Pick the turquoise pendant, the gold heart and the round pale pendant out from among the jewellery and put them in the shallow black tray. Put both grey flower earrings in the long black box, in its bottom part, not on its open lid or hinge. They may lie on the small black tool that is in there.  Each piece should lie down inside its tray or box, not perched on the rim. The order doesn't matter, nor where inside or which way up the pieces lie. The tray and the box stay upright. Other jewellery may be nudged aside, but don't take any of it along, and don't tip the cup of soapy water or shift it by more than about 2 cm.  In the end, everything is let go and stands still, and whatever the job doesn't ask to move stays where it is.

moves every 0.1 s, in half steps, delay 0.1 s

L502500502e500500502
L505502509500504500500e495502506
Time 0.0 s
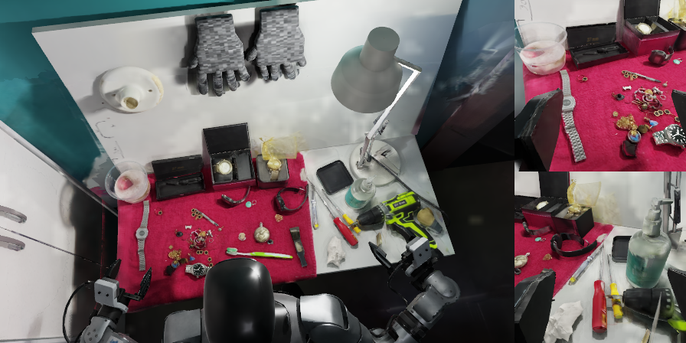C568 R574732301444527578582510556080e564725233 L422735284527527592596493474080e442741222

L512502519502510500500e491502511
L519504530502516502500e486504517
L526504539503522506500e481504524
L533506548503528508500e479504530
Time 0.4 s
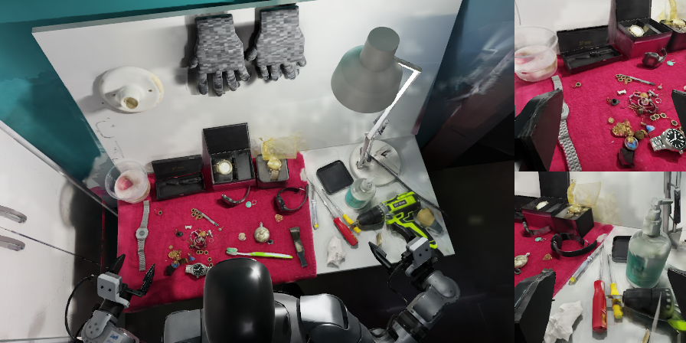C568 R574732301444527578582510556080e564725233 L425736288535526590594493466080e440741224

L543506553503534508500e474504535
L552508558503538510500e471502541
L560510561502540514500e473502545
L568512560502544518500e470500551
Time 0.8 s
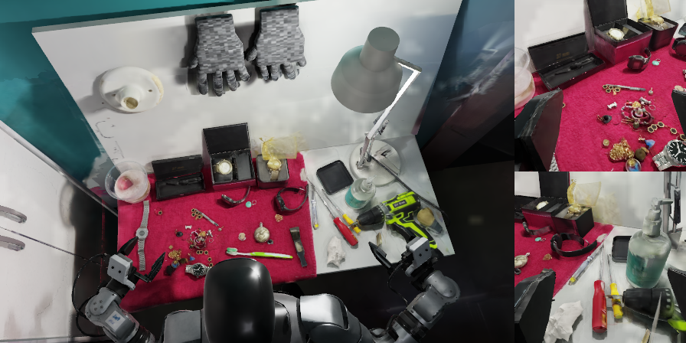C568 R574732301444527578582510556080e564725233 L433737298552526581584499446080e436742231

L574514558500548522500e470496555
L579518553499550526500e470492557
L581522547499550530500e470488557
L580528539498552534500e472484557
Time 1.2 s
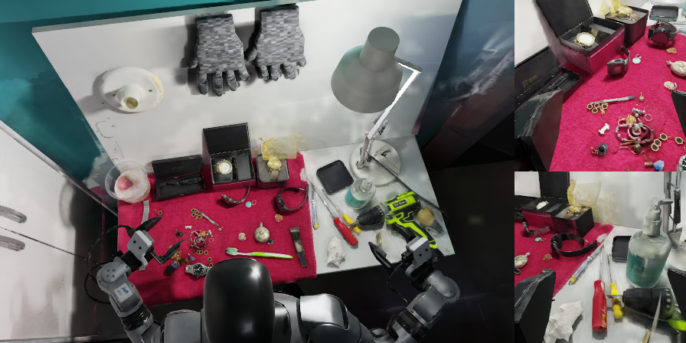C568 R574732301444527578582510556080e564725233 L444739306567533567568509427080e431741240

L577532532500552540500e471478559
L570538526499550544500e474474557
L561544517497550548500e476472556
L547548513497546550500e478468554
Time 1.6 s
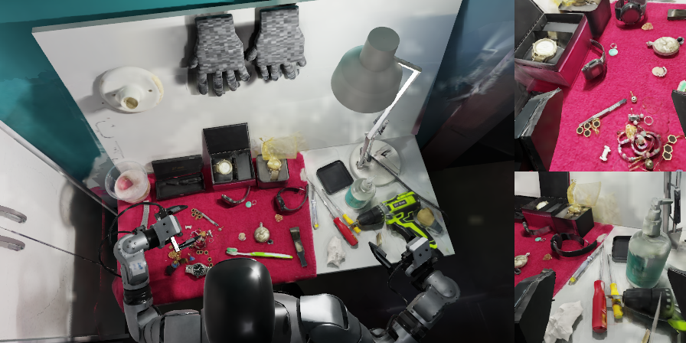C568 R574732301444527578582510556080e564725233 L457745311575552541535522409080e426736251

L532554505496544552500e478464550
L516558500496542554500e481462544
L500556500498540556500e483460542
L486554500498536556500e484460538
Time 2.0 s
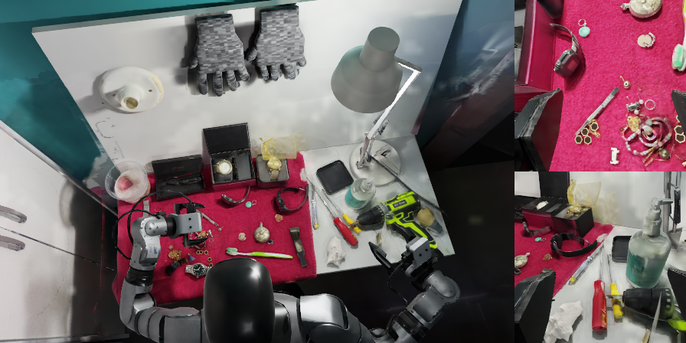C568 R574732301444527578582510556080e564725233 L460755311562575521503525403080e422730259

L470552497498532556500e486458533
L456548495496530554500e487460529
L446540498496526552500e487460525
L440532499497522550500e490462521
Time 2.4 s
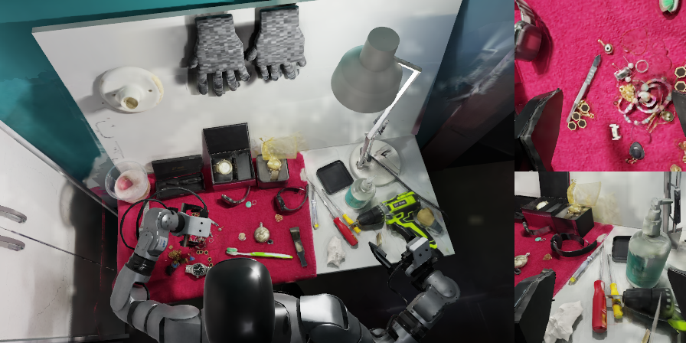C568 R574732301444527578582510556080e564725233 L453763310538592508477518404080e420723264

L436528499497518548500e490464517
L436520499497516542500e493468513
L437514501498514536500e493470509
L441506502499510532500e493474507
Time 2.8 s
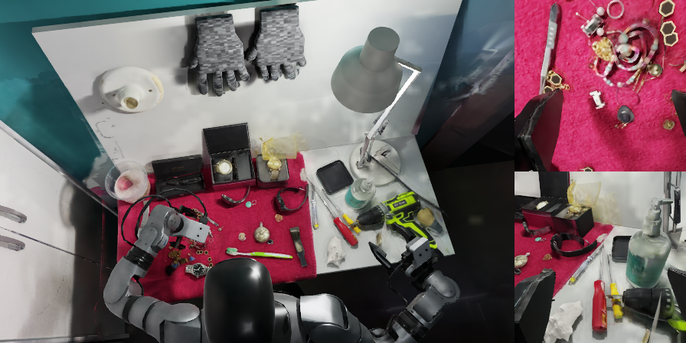C568 R574732301444527578582510556080e564725233 L442768308514599500464506407080e418718266

L451500505499508526500e495478508
L461496508502504520500e497482506
L473492511503502512500e498488504
L482490514505500507500e498492502
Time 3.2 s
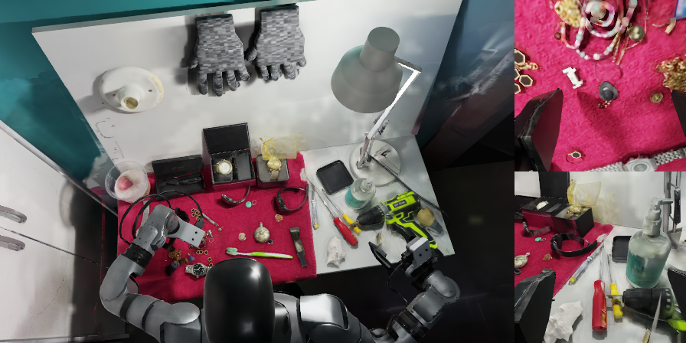C568 R574732301444527578582510556080e564725233 L436770306502600497459498409080e417715267

L490488515508500503500
L494486517508500503500
L494486517508500503500
L496486518508498501500
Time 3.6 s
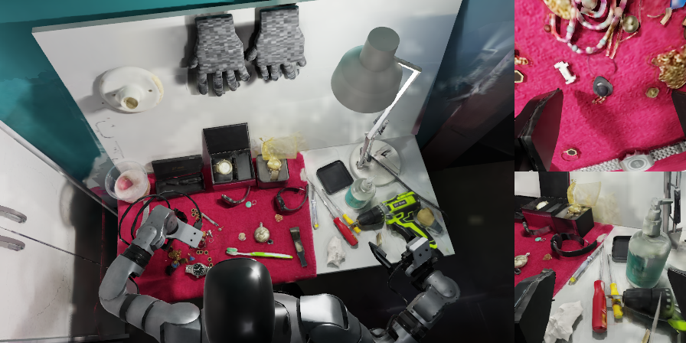C568 R574732301444527578582510556080e564725233 L435770306501600497459497409080e417715267

L498486518508498501500
L498488514506498501500
L499490512
L499494506
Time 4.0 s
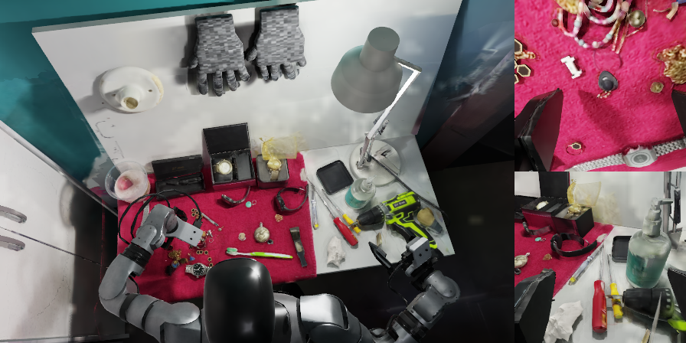C568 R574732301444527578582510556080e564725233 L435769308500600499459500409080e417715267

L498498504
L500500500
hold
hold
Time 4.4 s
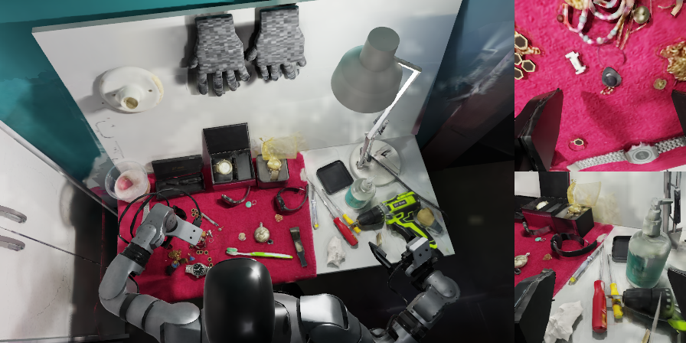C568 R574732301444527578582510556080e564725233 L435768308500600500460500409080e417714267

hold
L502502502500500500460
L503504506500500500460
L501508506500500500460
L500512502500500500476
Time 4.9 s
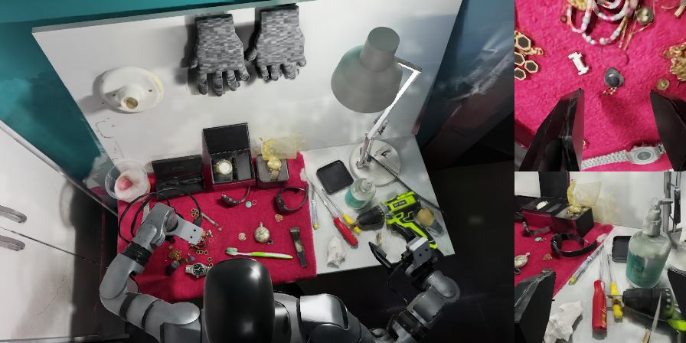C568 R574732301444527578582510556080e564725233 L435769309500600501460501408036e418715268

L500516498498502500489
L502520496e501492506
L502522496e501490506
L501520492
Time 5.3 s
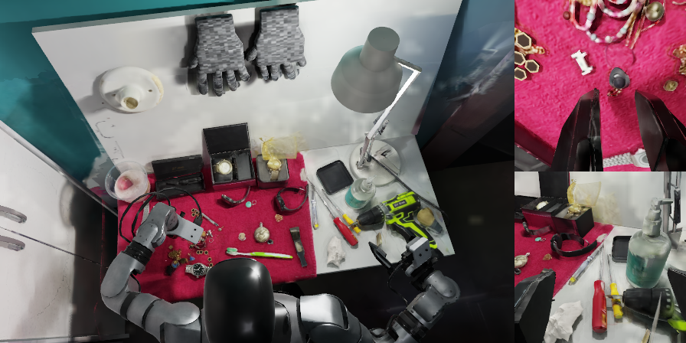C568 R574732301444527578582510556080e564725233 L435770310499600502459501409025e418715269

L501520490
L503518494
L503520494
L503522492
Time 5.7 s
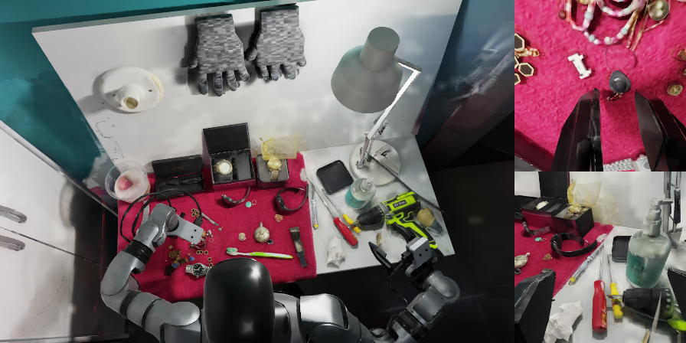C568 R574732301444527578582510556080e564725233 L435773310500600501459501409025e418714269

L503516492
L503512492
L501508494498500500482
L501508494498500500482
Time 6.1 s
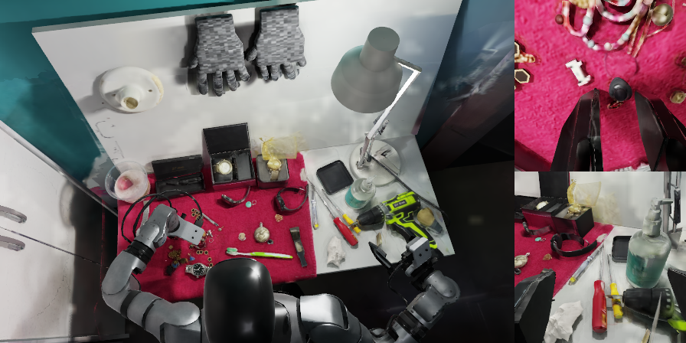C568 R574732301444527578582510556080e564725233 L435774310500600501460501409017e418715269

L501508494498500500491
L501508494498500500492
L501506494498500500492
L501504494
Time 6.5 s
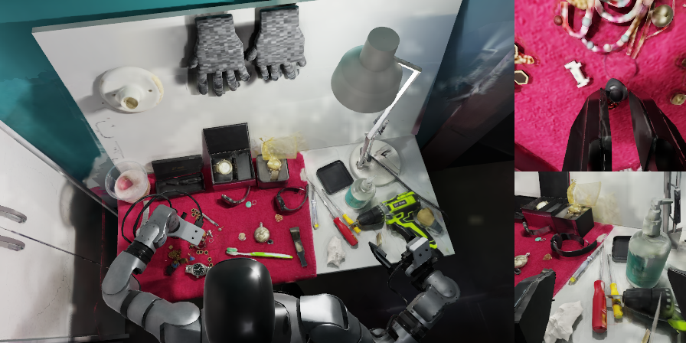C568 R574732301444527578582510556080e564725233 L435774309500600501460501409016e418715269

L500480496
L500454496
L495436526506494503490e497462512
L491428561517488506490e505462525
L484436575519484508490
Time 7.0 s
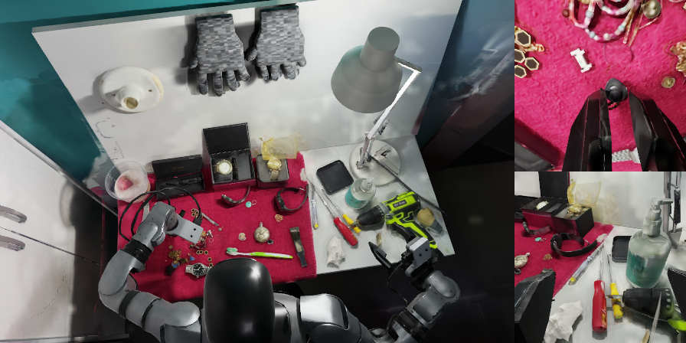C568 R574732301444527578582510556080e564725233 L434766314498600505460504408016e418711271

L478446570517480508490
L478442576519480510490
L475438580523480513490
L482454554515486508490
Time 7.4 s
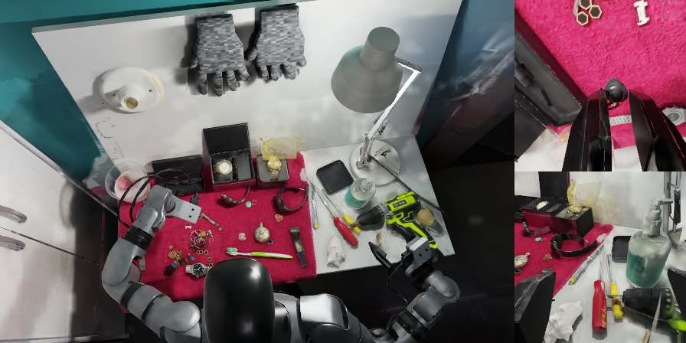C568 R574732301444527578582510556080e564725233 L432757326492599515470511405016e421708276

L487474527508492505490
L493488509
L499488508
L501486508
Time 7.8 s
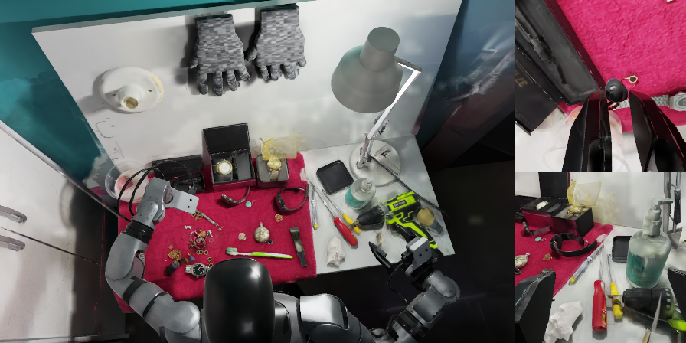C568 R574732301444527578582510556080e564725233 L430756328489598516473512405016e422707278

L501486508
L501490506
L500494504
L500496504
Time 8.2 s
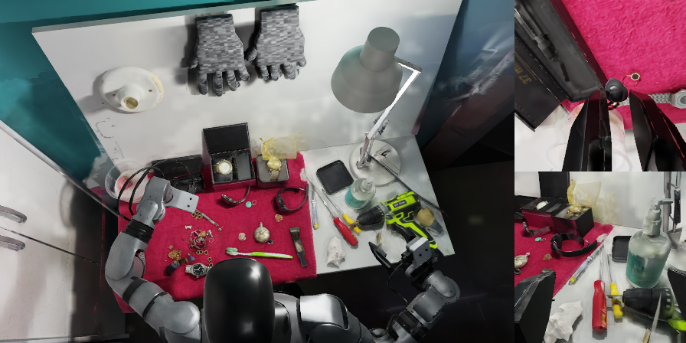C568 R574732301444527578582510556080e564725233 L430754329489598517473513405016e422707278

L500496502
hold
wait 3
L500506504502502500490e502500500
L500520514502508502490e507500509
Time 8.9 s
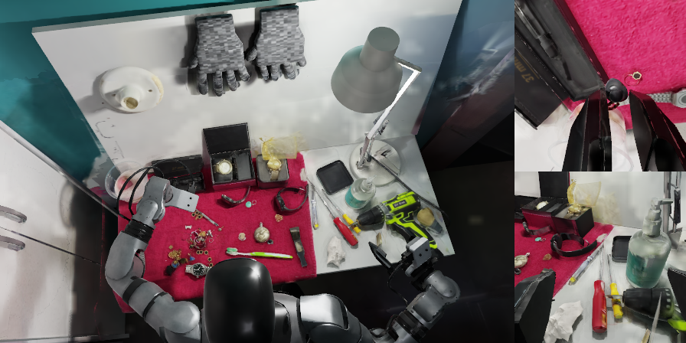C568 R574732301444527578582510556080e564725233 L430754329489598517473514405016e423707278

L501538528503516506490e516500518
L502554536503524508490e527498529
L499562542505530511490e533498532
L493558544507534513490e535496532
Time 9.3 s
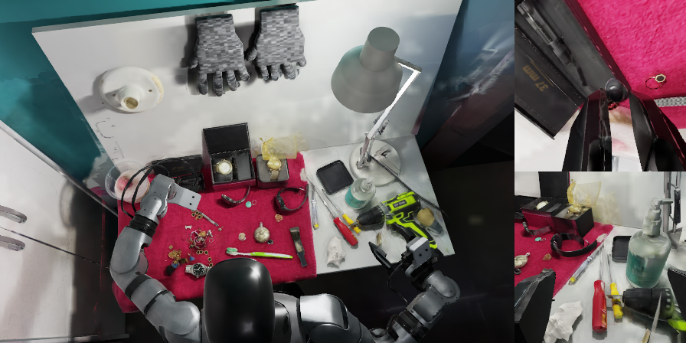C568 R574732301444527578582510556080e564725233 L431760337487596524459517410016e426706282

L485544543510532515490e537494530
L482526540510530515490e533490526
L482514532509524511490e528492521
L486508521505516509490e519496514
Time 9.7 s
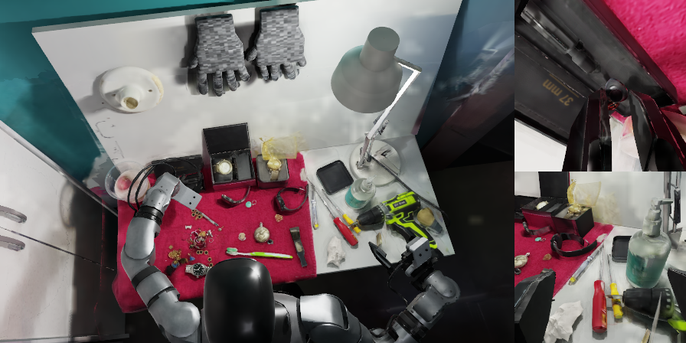C568 R574732301444527578582510556080e564725233 L430765345485593534441520421016e432705287

L487504509504506504490e508498505
L494504501
L496502500
L496500500
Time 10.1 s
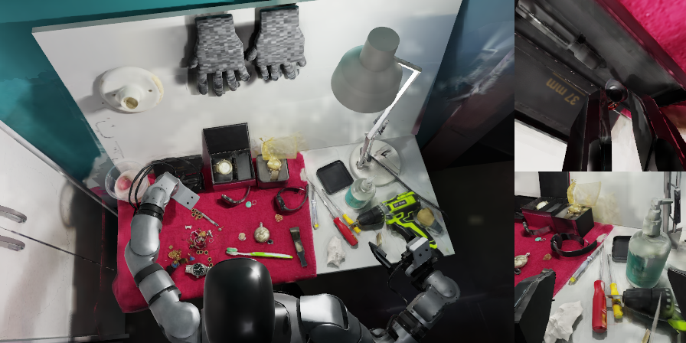C568 R574732301444527578582510556080e564725233 L429766346485592536438520424016e433705288

L492500499
L494500499
L494500499
hold
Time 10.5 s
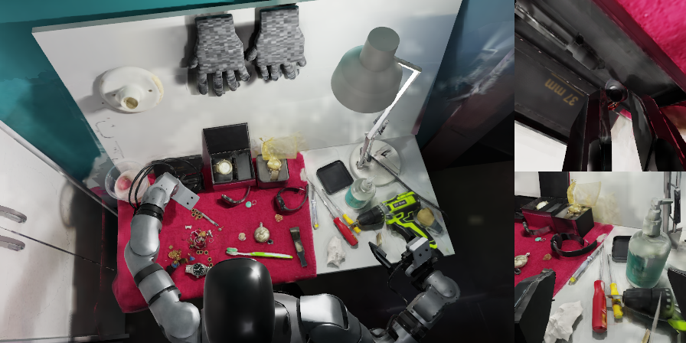C568 R574732301444527578582510556080e564725233 L428766346485592536439520424016e433705288

hold
hold
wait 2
L498516500
L498532500
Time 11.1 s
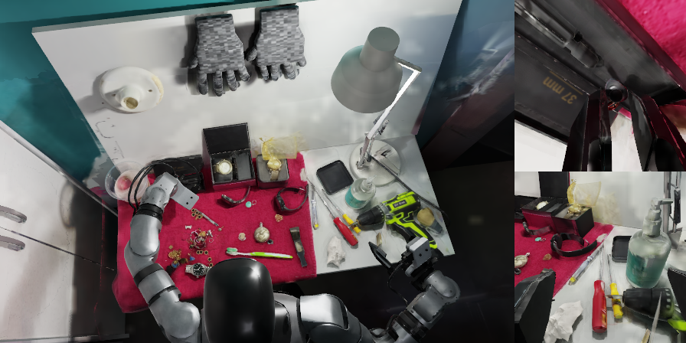C568 R574732301444527578582510556080e564725233 L428766347484592537439520423016e434705288

L500534498
L500528496
L500516496
L500512496
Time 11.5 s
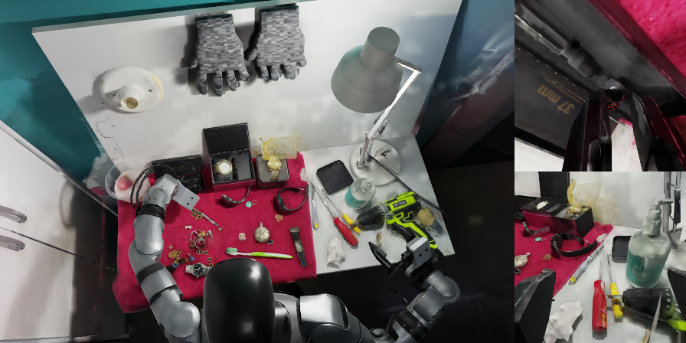C568 R574732301444527578582510556080e564725233 L428769347485592537440521423016e435707289

L501510494496502502514
L501510494496502502509
L501510492496502502506
L501510492
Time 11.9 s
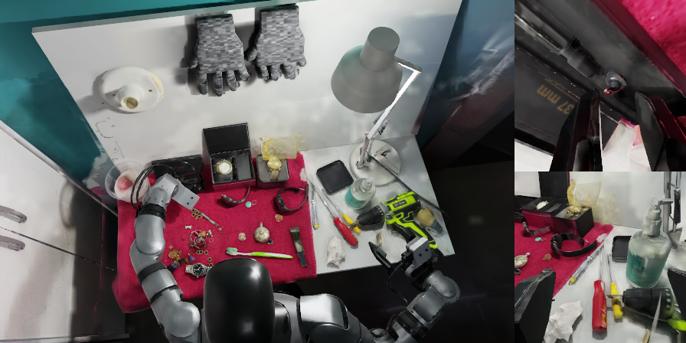C568 R574732301444527578582510556080e564725233 L428770347485592537440521423025e435707289

L501490494
L496470498
L536446486498504502500
L577432476498508502500
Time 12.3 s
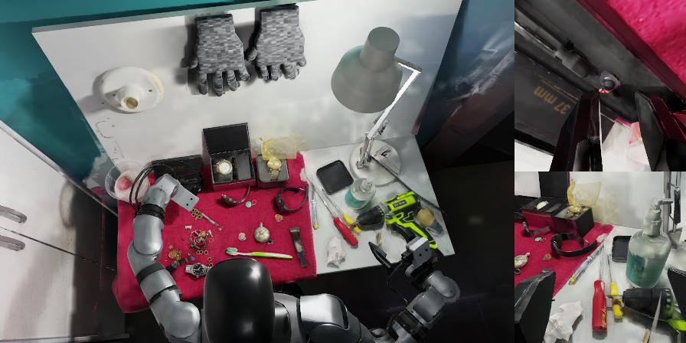C568 R574732301444527578582510556080e564725233 L427768346484592535439518423025e434705288

L610426466496512500500
L621428463494512499500
L617426460492510499500
L613426462492508499500
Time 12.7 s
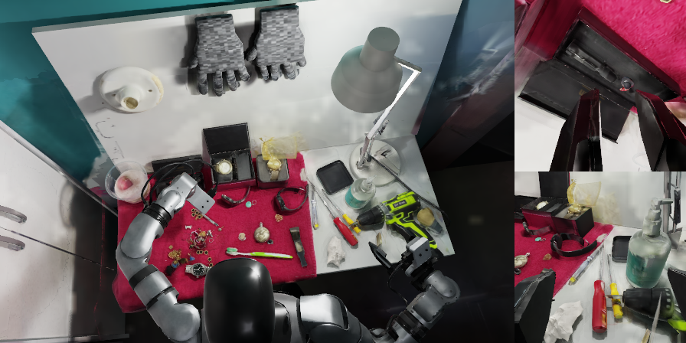C568 R574732301444527578582510556080e564725233 L445754339483593532433513427025e432697287

L617426460492510497500
L615426460494510497500
L613424460494510497500
L611424460492510499500
